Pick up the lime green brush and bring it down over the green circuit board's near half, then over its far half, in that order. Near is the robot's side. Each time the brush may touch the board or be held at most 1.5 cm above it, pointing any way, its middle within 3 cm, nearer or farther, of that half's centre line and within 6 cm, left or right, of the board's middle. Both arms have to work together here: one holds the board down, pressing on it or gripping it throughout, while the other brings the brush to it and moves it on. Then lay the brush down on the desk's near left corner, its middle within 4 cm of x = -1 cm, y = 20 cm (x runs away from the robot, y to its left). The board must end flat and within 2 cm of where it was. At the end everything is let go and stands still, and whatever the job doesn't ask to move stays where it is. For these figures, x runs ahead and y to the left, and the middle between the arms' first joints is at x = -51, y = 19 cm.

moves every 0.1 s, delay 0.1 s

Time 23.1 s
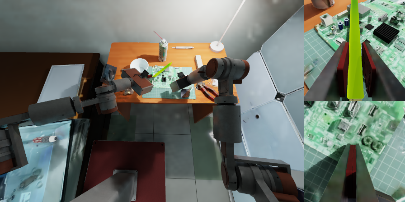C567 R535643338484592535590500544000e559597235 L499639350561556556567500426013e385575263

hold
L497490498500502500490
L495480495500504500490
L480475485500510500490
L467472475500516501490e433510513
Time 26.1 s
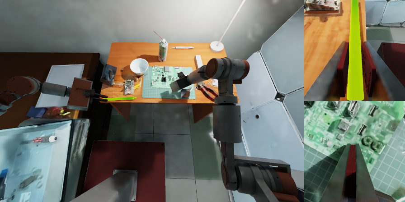C567 R535643338484592535590500544000e559597235 L435642317583556503504500400013e323591250

hold
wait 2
L500500500500500500519
L500500500500500500519
L500500500500500500510
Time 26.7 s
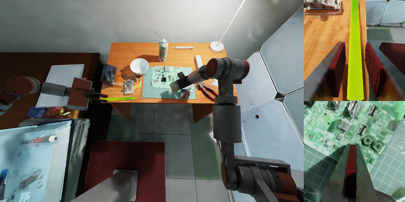C567 R535643338484592535590500544000e559597235 L435642318583555503504500400026e323591250

hold
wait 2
R500493500 L500492500
R500485500 L500485500
R507476492 L494475496
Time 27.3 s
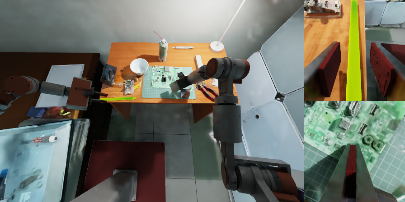C567 R534642338484593534590500544000e559597235 L435640317583555503504499400031e322591250

R513469484 L488468492
R516467481 L485466490
R515467481 L485466490
R509481489 L490481494
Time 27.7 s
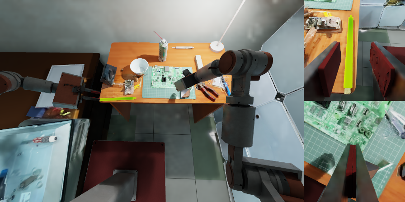C567 R538628332483592534590500545000e563597235 L431626314584555503504499400031e315588249

R503495498 L496495498
hold
hold
hold
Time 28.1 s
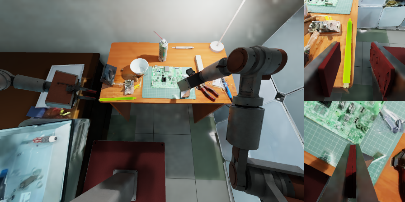C567 R540625330483592534590500544000e564596235 L429622313583555503504500400031e312587249

hold
hold
hold
hold
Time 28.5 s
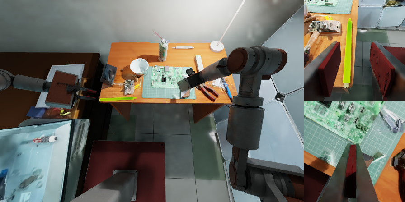C567 R540625330483592534590500544000e564596235 L429623313583555503504500400031e312587249

hold
hold
hold
hold
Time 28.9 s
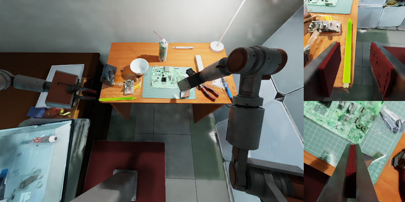C567 R540625330483592534590500544000e564596235 L429623313583555503504500400031e312587249

hold
hold
hold
hold
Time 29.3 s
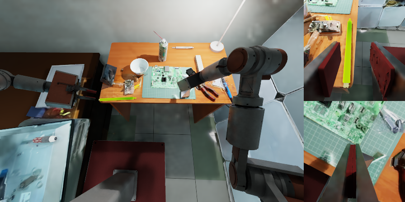C567 R540625330483592534590500544000e564596235 L429623313583555503504500400031e312587249

done
